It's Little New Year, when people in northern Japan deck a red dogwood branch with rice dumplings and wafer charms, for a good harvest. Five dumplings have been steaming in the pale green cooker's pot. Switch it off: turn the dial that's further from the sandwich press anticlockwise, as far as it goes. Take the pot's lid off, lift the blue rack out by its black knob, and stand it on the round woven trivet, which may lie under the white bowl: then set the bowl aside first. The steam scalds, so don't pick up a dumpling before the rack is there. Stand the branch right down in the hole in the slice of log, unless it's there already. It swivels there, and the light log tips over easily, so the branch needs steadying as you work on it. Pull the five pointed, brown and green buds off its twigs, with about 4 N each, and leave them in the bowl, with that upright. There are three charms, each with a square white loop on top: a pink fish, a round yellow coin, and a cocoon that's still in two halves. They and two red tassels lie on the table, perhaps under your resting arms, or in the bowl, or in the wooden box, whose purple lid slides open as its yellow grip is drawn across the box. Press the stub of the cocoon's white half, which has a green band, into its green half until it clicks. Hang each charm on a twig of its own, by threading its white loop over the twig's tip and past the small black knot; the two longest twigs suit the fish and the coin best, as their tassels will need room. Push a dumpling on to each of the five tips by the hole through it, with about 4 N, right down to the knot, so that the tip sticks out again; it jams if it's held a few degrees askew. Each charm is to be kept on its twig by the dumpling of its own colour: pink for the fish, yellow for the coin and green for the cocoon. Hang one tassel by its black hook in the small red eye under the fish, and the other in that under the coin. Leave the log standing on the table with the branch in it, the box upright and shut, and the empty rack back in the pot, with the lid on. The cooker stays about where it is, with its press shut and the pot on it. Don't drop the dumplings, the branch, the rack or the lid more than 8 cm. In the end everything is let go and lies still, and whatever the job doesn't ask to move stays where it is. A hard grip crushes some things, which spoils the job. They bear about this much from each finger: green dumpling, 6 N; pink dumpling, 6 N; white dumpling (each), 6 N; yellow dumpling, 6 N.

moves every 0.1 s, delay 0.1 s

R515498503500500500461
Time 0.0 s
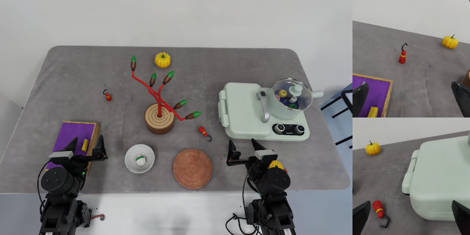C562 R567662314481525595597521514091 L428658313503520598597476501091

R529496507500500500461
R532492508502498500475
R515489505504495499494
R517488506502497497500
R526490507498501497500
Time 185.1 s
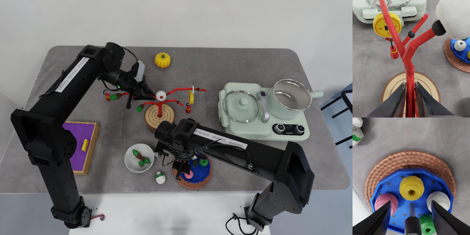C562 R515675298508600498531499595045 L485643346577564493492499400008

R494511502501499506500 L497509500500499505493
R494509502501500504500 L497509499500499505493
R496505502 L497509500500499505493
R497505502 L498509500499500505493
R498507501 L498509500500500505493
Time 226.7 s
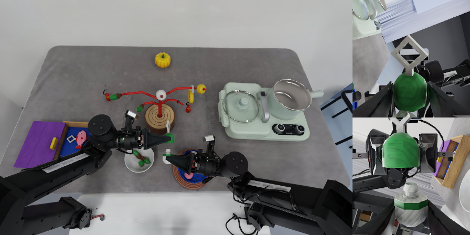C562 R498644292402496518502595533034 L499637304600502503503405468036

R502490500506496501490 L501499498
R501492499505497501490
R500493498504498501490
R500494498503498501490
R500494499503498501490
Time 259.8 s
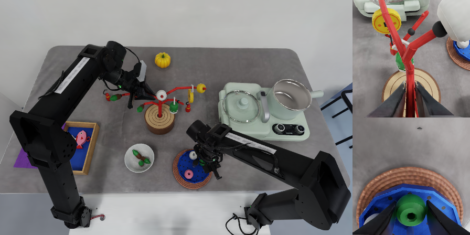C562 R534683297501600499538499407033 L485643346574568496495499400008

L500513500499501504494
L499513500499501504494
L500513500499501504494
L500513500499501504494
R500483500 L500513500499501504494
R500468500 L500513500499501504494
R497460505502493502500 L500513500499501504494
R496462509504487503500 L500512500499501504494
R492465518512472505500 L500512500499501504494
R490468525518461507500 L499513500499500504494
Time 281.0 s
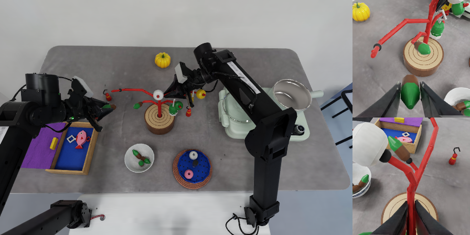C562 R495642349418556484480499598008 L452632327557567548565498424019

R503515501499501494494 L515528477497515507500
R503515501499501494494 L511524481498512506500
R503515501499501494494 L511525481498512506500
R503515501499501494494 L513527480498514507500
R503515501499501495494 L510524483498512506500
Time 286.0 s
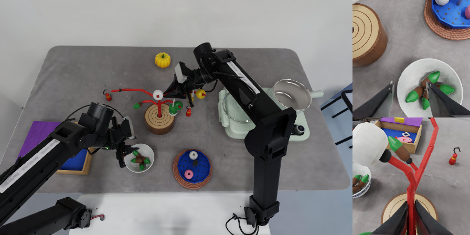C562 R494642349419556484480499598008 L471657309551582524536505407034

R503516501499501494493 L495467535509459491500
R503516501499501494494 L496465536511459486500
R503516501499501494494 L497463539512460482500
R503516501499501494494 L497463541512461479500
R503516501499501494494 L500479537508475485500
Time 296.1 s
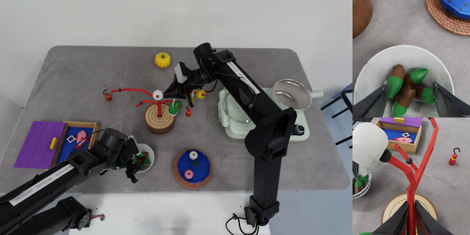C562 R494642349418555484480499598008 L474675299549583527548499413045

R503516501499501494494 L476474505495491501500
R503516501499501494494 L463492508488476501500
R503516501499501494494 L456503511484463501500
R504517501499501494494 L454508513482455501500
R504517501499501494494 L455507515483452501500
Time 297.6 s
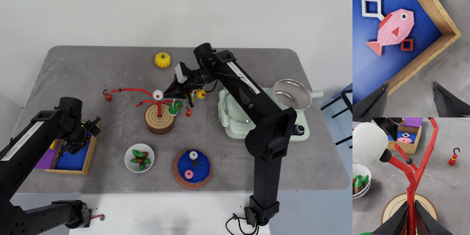C562 R494642349418555484480499598008 L420675317493599515559492581045

R503516501499501494494 L446509514494450506500
R503516501499501494494 L441510515494453507500
R503516501499501494494 L461506508496471506500
R503516501499501494494 L484501500498488503500
R503516501499501494494 L497499497499497501500
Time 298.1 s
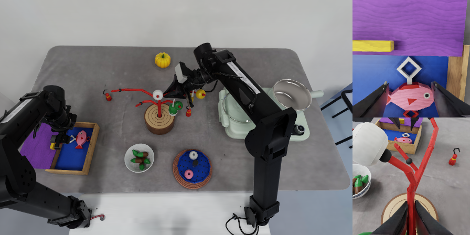C562 R494642349418555484480499598008 L399679323481598499499501600045

R503516501499501494494 L497499498
R503516501499501494494 L498499498
R503516501499501494494 L498499498
R503517501499501494494 L498499498
R503517501499501494494 L498499498
R503516501499501494494 L496508498
R503516501499501494494 L495515499
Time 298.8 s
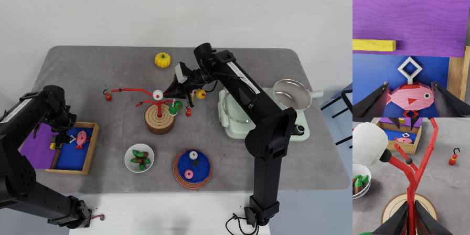C562 R494642349418555484480499598008 L399679323481598499497501600045

R503516501499501494494 L496515500
R503516501499501494494 L496513500
R503516501499501494494 L496512500
R503516501499501494494 L495512498
R503516501499501494494 L496509498
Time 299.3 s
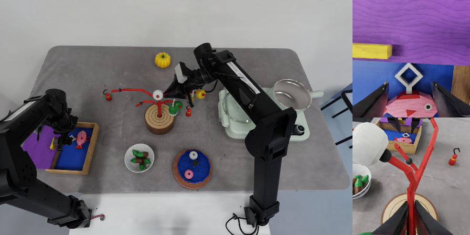C562 R494642349418555484480499598008 L398684323481598499496501600045

R503516501499501494494 L497508498
R503516501499501494494 L497509498
R503516501499501494494 L496510498
R503516501499501494494 L496510498
R503516501499501494494 L497507498
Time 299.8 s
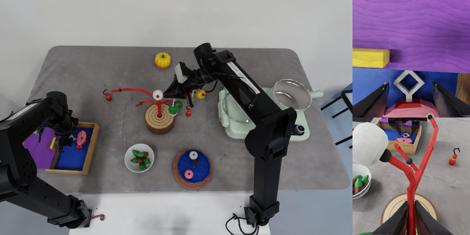C562 R494642349418555484480499598008 L397687323481598499496501600045

R503516501499501494494 L498504498
R503516501499501494494 L498502498
R503516501499501494494 L498502498
R503516501499501494494 L498502498
R503517501499501494494 L498502498
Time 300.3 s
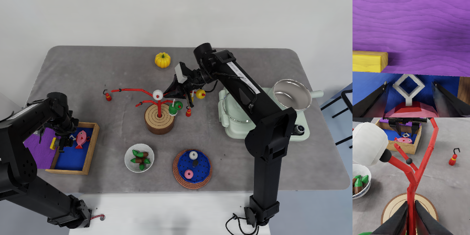C562 R494642349418555484480499598008 L397689323481598499496501600045

R503517502499501494494 L499501498
R503516502499501494494 L499501498
R503516501499501494494 L499501498
R504516501499501494494 L499501498
R503517501499501494494 L499501498499501501492
R503516501499501494494 L499501498499501501492
R503516501500501494494 L499501499499500500484
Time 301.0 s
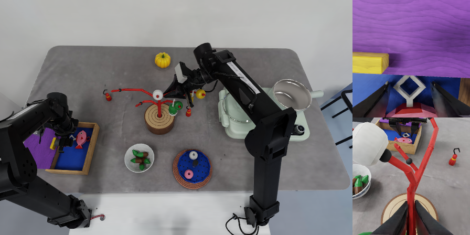C562 R494642349418555484480499598008 L396689323481598498497501600040

R504516501500501493494 L500501499499500500484
R503516502499501493494 L500501499499500500484
R503516502499501493494 L500501500500500500492
R504516502499501494494 L500501500500500500492
R504516501500501494494 L500501500499500500492
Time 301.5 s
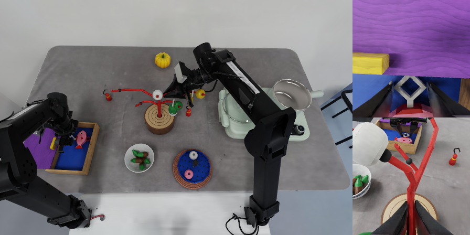C562 R494642349418555484480499598008 L396689323481598498497501600035

R504516501500501494494
R504516501499501494494
R504516502499501494494
R504516502499501494494
R504516502500501494494
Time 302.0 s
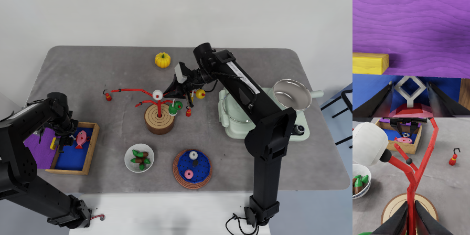C562 R494642349418555484480499598008 L396689323481598498497502600035

R504516502500501494494
R504516501499501494494
R504516501499501494494 L501490499
R504516501499501494494 L502479500
R504516502499501494494 L503471500
R504516502499501494494 L503468501
R504516502500501494494 L506469500502502499490
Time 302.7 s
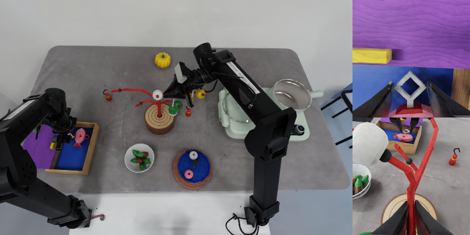C562 R494642349418555484480499598008 L397682323481598497497502600035

R504516501500501494494 L509469500502503499490
R504516501499501494494 L522463504509517494490
R504516502499501494494 L535458508516530489490
R504516502499501494494 L538457510522539489490
R504516502500501494494 L536463510524543491490
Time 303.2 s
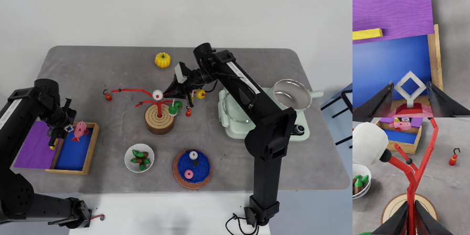C562 R494642349418555484480499598008 L405666325489598515520487597035

R504516502500501494494 L533466511526544495490
R504516502499501494494 L531466512529544498490
R504516502499501494494 L529467512531543502490
R504516501499501494494 L528467512533543504490
R504516501500501494494 L528466512534542507490
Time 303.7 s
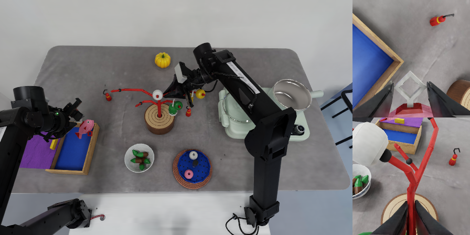C562 R494642349418555484480499598008 L419652328516585551571454554035

R504516502500501494494 L528464512536541509490
R504516502499501494494 L529462511538539511490
R504516502499501494494 L529461510539537513490
R504516501499501494494 L531459509541536514490
R504516502500501494494 L533457509542535515490
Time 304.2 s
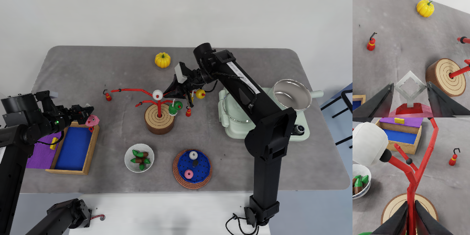C562 R494642349418555484480499598008 L431639332542557571589458481035

R504516502499501494494 L533459508540531515490
R504516501499501494494 L530463507537527514490
R504516501499501494494 L528477509524517509490
R504516502500501494494 L527488512513509504490
R504516501499501493494 L516494508506503501490
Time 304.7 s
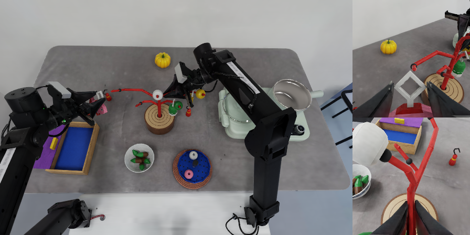C562 R494642349418555484480499598008 L445627337561533572577494437035

R504516501499501493494 L506493503504501499490
R504516502500501494494 L502492500503501499490
R504516502500501494494 L503493498503502499490
R504516502500501494494 L503493498503502499490
R504516501499502494494 L503493498503502499490
R504516501499501494494 L503492498503502499490
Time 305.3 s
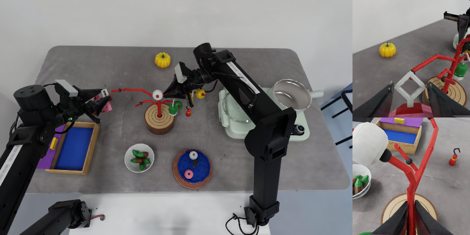C562 R494642349418555484480499598008 L447628339561532572577496437035

R504516502499501494494 L503493498503502499490
R504516502499501494494 L503493498503502499490
R504516502500501494494 L503493498503502499490
R504516502500501494494 L503493498503502499490
R504516502499501494494 L503493498503502499490
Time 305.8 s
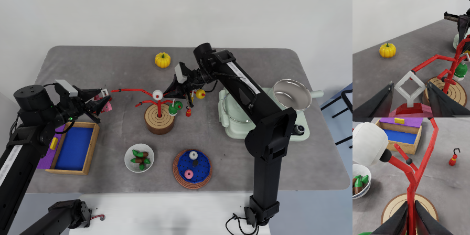C562 R494642349418555484480499598008 L447628339561532573577496437035

R504516502499501493494 L503494498
R504516502499501494494 L503494497
R504516502500501494494 L503494497
R504516502500501494494 L502496498
R504516501500501493494 L501497499
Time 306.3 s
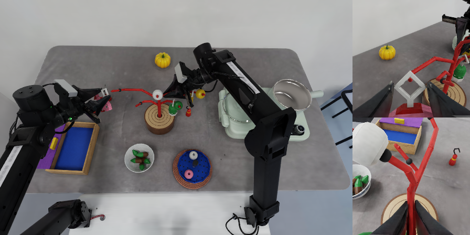C562 R494642349418555484480499598008 L447627338562531573577497436035

R504516501500501493494 L501497499
R504516501500501493494 L501497499
R504516501500501494494 L501497499
R504516501500501494494 L501497499
R504516501499501493494 L501497499
R504515502499501493494
R504515502500501494494
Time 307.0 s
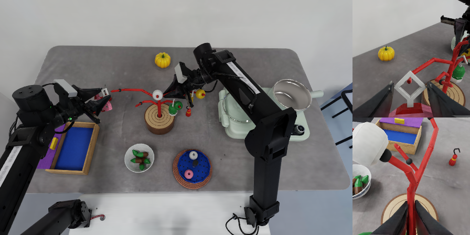C562 R494642349418555484480499598008 L447626338562530572576497435035

R504516502500501494494
R504516502500501494494
R504516501499501494494
R504516501499501494494
R504516501499501494494 L502504504498501501490
R504516501499501494494 L504509508496502502490
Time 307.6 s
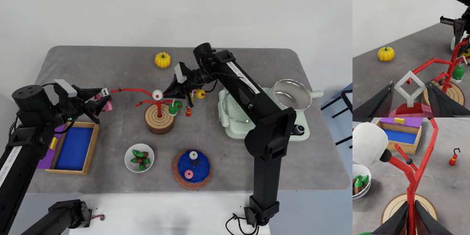C562 R494642349418555484480499598008 L447626338563530572576497435035

R504516502500501494494 L507512510497502502490
R504516502500501494494 L508512510
R504516501499501494494 L508510512
R504515502499501494494 L508512512
R504515502499501494494 L509513512
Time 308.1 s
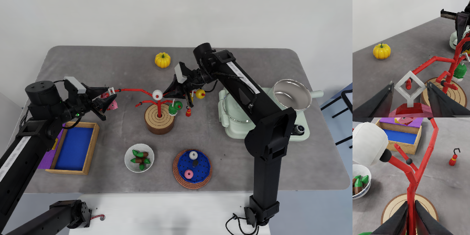C562 R494642349418555484480499598008 L451630342564533569574496433035

R504516502500501494494 L508512511
R504516502500501494494 L505508508
R504516501500501494494 L504507507
R504516501500501494494 L504507506
R504516502500501494494 L503508506
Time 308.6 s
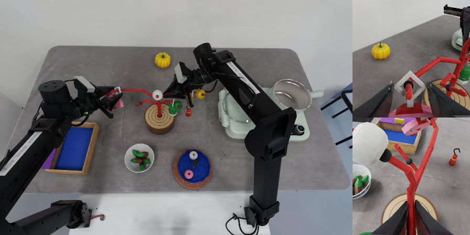C562 R494642349418555484480499598008 L455635346564533569574496433035

R504516502499501493494 L502507505
R504515502499501493494 L502507505
R504516502500501494494 L503508504
R504516502500501494494 L503509504
R504516501500501494494 L501507503
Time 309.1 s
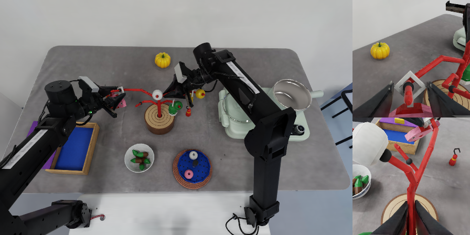C562 R494642349418555484480499598008 L456637348564533569574496433035

R504516501500501494494 L499504502
R504516502499501494494 L499502501
R504516502499501493494 L499503501
R504516502499501494494 L499502501
R504516501500501494494 L499502501
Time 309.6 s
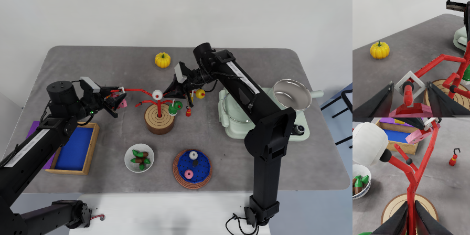C562 R494642349418555484480499598008 L457638348564533569574496433035

R504516502500501494494 L499503501
R504516501500501493494 L499503501
R504516502499502493494 L499502501
R504516502500502494494 L499503501
R504517502500501493494 L499503501
R504516502499501493494 L499503501
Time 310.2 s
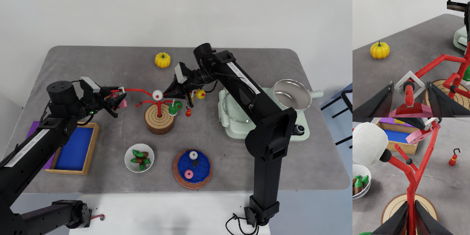C562 R494642349418555484480499598008 L457638348564533569574496433035

R504516502499501493494 L499503501
R504517502500501494494 L499503501
R504517502500501494494 L500502501
R504517501500501494494
R504516502500501493494
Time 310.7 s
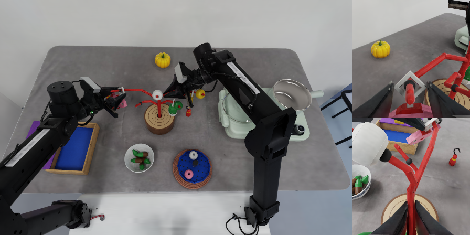C562 R494642349418555484480499598008 L456638349563533570575497434035

R504516502499501493494
R504517502499501493494
R505517502500501494494
R504517502500501494494
R504517502500501494494
